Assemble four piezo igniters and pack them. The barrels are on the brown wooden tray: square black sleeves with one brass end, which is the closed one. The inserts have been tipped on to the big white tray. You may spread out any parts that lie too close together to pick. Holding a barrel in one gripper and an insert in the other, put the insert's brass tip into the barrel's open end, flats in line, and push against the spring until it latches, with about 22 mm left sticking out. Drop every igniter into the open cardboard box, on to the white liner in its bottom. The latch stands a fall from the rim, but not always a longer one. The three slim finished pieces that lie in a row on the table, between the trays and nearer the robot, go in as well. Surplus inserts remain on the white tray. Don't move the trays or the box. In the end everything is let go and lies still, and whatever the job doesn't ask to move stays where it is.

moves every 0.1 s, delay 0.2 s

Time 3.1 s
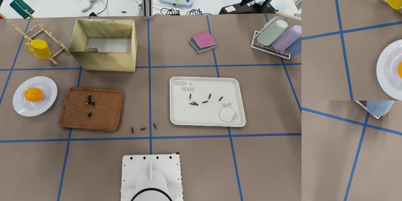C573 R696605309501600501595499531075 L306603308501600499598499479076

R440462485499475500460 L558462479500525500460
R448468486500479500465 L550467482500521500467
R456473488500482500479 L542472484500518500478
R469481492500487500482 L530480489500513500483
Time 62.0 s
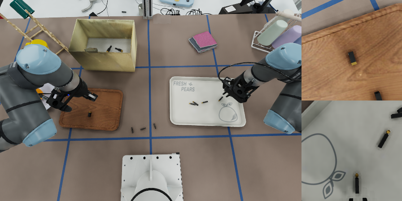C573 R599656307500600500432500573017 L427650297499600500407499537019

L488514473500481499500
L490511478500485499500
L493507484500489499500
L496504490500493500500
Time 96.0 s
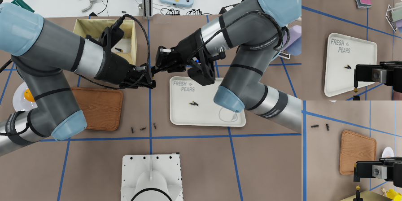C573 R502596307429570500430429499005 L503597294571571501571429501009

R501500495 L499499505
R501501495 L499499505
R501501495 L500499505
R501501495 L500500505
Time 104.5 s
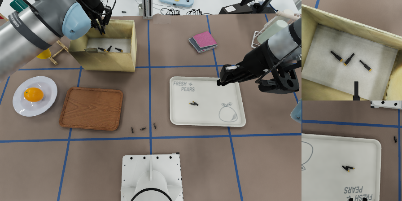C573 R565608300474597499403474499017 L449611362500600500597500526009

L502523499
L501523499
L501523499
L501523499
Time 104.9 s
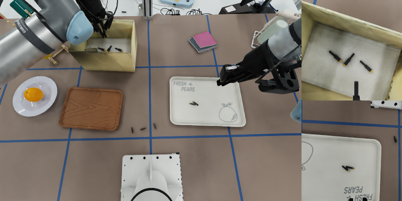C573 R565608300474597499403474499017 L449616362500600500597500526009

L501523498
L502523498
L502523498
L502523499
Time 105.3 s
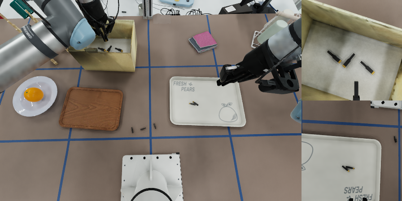C573 R565608300474597499403474499017 L449621362500600500597500526009

L501518499499501500514
L501512499499501500510
L501506499499501500511
L502502499500501500511
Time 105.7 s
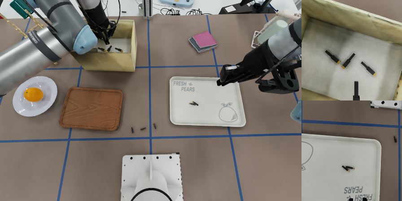C573 R565608300474597499403474499017 L449625362500600500597500526009

L504494493
L506486487
L509470474
L511457463
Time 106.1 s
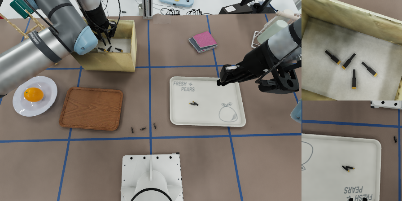C573 R565608300474597499403474499017 L449625361500600500597500525020

L513447454
L515441449
L513446453
L511454459
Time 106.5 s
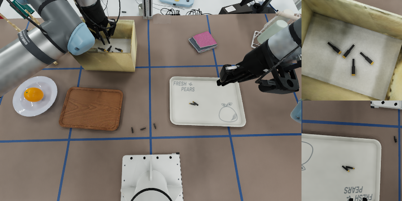C573 R565608300474597499403474499017 L452614353500600500597500525020

L508468471
L506481481
L504490489
L503496494
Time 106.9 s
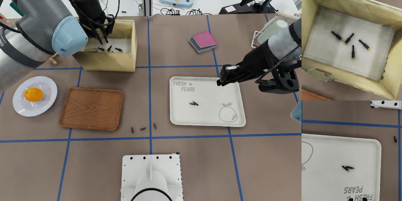C573 R565608300474597499403474499017 L454604344500600500597500525020

L502498497
L502500498
L502500499
hold
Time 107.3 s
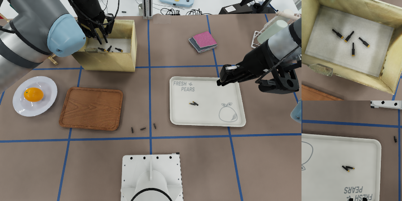C573 R565608300474597499403474499017 L455603343500600500597500525020

hold
hold
hold
hold
hold
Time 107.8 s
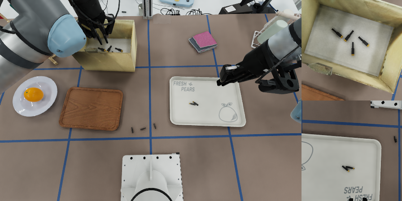C573 R565608300474597499403474499017 L455603343500600500597500525020

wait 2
L503509493
L513532472499500502500
L526564439499500503500
L539596400499500504500
L534583411500500503500
L540596382500501503500
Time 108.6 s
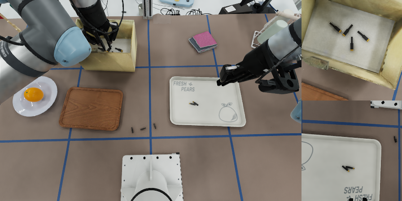C573 R565608300474597499403474499017 L460612334499600499597502525020

L529570409
L533580381
L524558408
L526565382501500498500
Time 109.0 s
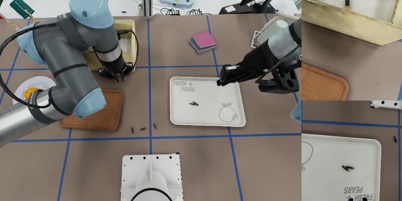C573 R565608300474597499403474499017 L469634309496600499597504524020

L519547409
L519549391501499497500
L517544389500499496500
L514537401500498497500
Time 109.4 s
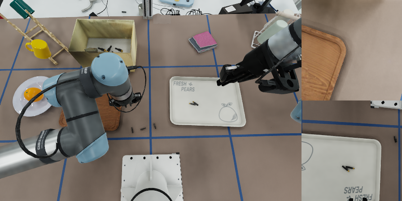C573 R565608300474597499403474499017 L475648284497600500597503524020

L509525427
L505514454
L502507475
L501503488
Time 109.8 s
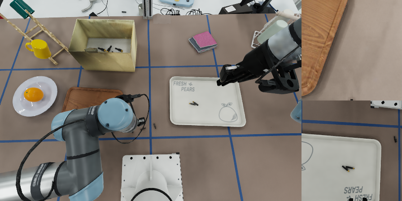C573 R565608300474597499403474499017 L479656263499600500597501525020

L500501495
hold
hold
hold
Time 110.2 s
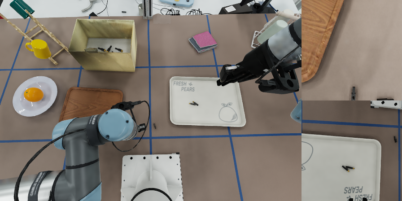C573 R565608300474597499403474499017 L479657259500600500597500526020

L500499502
L500499502
hold
hold
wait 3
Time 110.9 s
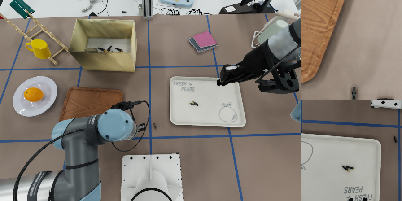C573 R565608300474597499403474499017 L479657260500600500597500526020

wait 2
L497505503500503500500
L495510506500506500500
L493513508500507500500
L493514509500506500500
L494513509500504500500
L496511507
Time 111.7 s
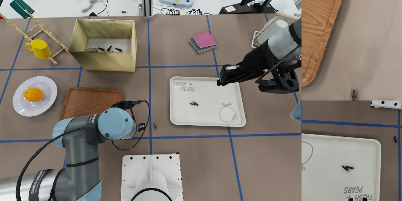C573 R565608300474597499403474499017 L478659261500600500598500521020

L497509505
L498507503
L498506502
L499504501
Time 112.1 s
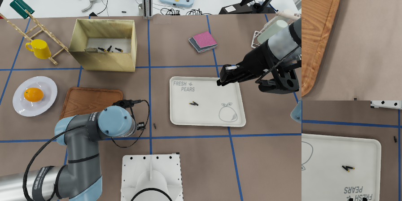C573 R565608300474597499403474499017 L477661263500600500598500519020

L499503500
L499502500500500500484
L499501500500500500484
L499500500500500500484
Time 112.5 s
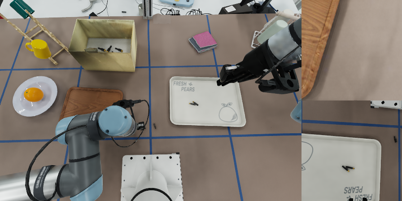C573 R565608300474597499403474499017 L477662263500600500598500519020

hold
L499498500
L500497500
L500492500500500500495
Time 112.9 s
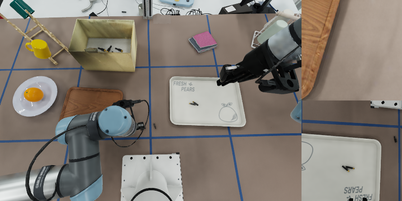C573 R565608300474597499403474499017 L477662263500600500598500519005

L500487500500500500495
L499482509500500500495
L498478519
L496470538
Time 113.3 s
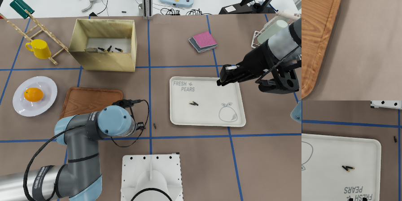C573 R565608300474597499403474499017 L477660263500600500598500519005

L496462554
L495455566
L494451574
L495461558
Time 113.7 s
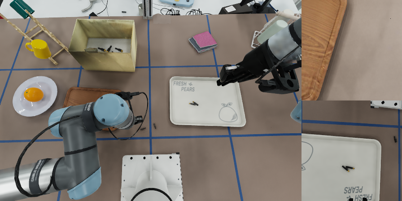C573 R565608300474597499403474499017 L476653273500600500598500519005

L495459560
L495458562
L494455569
L493452575
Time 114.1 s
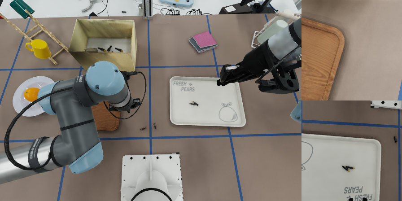C573 R565608300474597499403474499017 L474643288500600500598500519005

L493450578
L494461560
L494460561
L494459563
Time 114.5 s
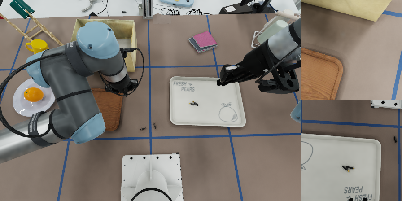C573 R565608300474597499403474499017 L472632306500600500598500519005

L493455569
L493451575
L495461558
L495460560
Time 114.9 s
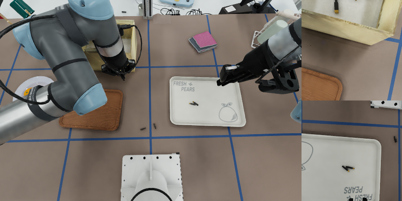C573 R565608300474597499403474499017 L470623321500600500598500519005

L495465552
L496468549
L497476535
L498484523
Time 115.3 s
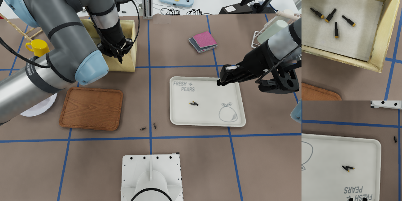C573 R565608300474597499403474499017 L469614335500600500598500519005

L499490513
L500494506
L501497503
L501498501
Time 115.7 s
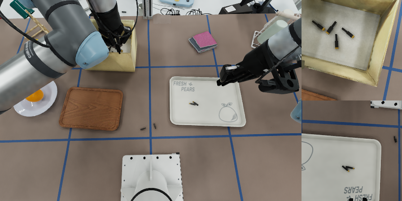C573 R565608300474597499403474499017 L468610340500600500598500519005

hold
hold
hold
hold
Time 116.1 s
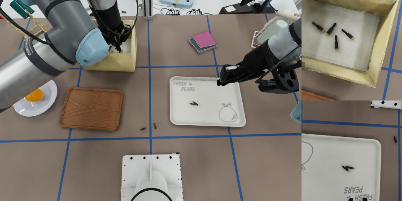C573 R565608300474597499403474499017 L468610341500600500598500519005

L501503505
L502510519
L502520539
L501530561
L498537577
L494541586
L489540586
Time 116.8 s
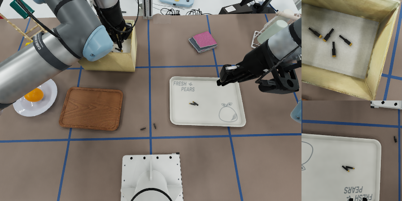C573 R565608300474597499403474499017 L468615351500600500598500519005

L486535577
L486527560
L489517540
L493510523
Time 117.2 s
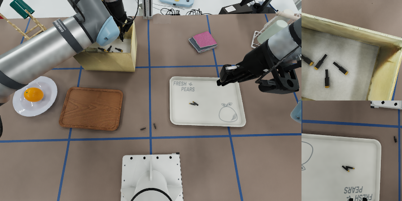C573 R565608300474597499403474499017 L466624371500600500598500519005

L496505512
L498502506
L499500503
L499500502
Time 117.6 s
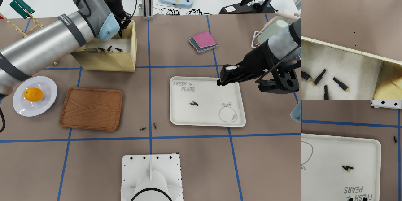C573 R565608300474597499403474499017 L464627376500600500598500519005

hold
hold
hold
hold
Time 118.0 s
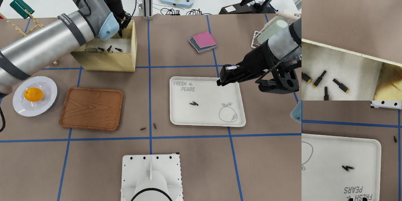C573 R565608300474597499403474499017 L464627377500600500598500519005

hold
L501499500500500500515
L501499500500500500515
L501498500500500500515
L500497500500500500515
L501492491500503500506
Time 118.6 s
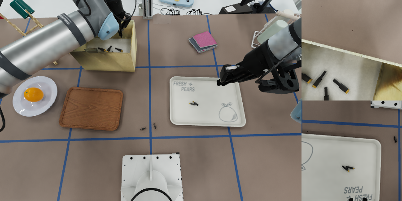C573 R565608300474597499403474499017 L464627377500600500598500519014

L503487483500507500500
L506477466501514500500
L507470450501520500500
L510464437502524500500
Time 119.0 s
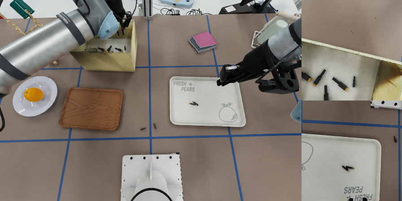C573 R565608300474597499403474499017 L465624375500600500599500516020

L511459429502527500500
L512457425502529500500
L512455424502529500500
L510461433501526500500
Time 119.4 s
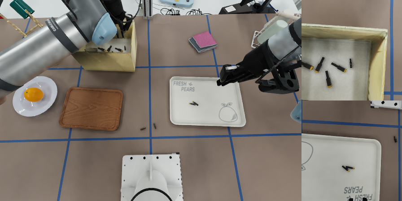C573 R565608300474597499403474499017 L468615360501600502600499495020

L508467443501522500500
L505478460501515500500
L502487475500510501500
L501494485500505501500
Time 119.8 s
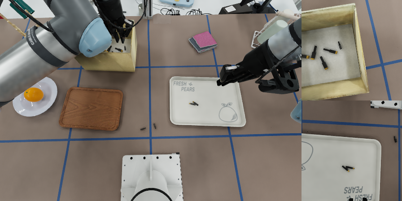C573 R565608300474597499403474499017 L471605345501600503597499475020

L500498492
L500501495
L500502497
L499502498
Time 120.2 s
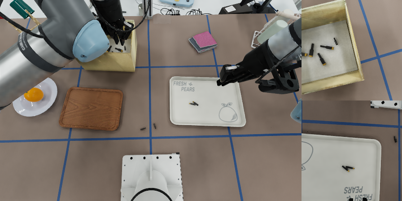C573 R565608300474597499403474499017 L471603342501600503596500471020

L499502499
hold
hold
hold
